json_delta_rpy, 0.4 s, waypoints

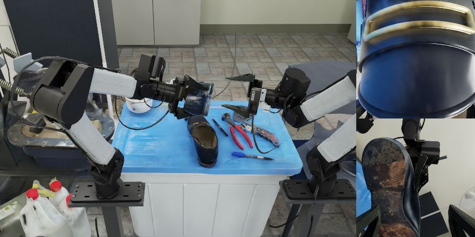R 186 -49 238, 12 99 9, 38 -13 92, 80. L 192 33 206, 3 -96 -29, 28 -27 92, 80. Camera -613 120 702, 82 -2 -57, -2 -100 0

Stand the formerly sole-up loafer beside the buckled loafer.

{"right": {"position": {"x": 44.7, "y": -13.5, "z": -75.0}, "rotation": {"roll": -13.3, "pitch": 32.6, "yaw": -28.8}, "grip": 0.64}, "left": {"position": {"x": -15.8, "y": 68.9, "z": -31.1}, "rotation": {"roll": 32.2, "pitch": -9.7, "yaw": -1.3}, "grip": 0.40}}
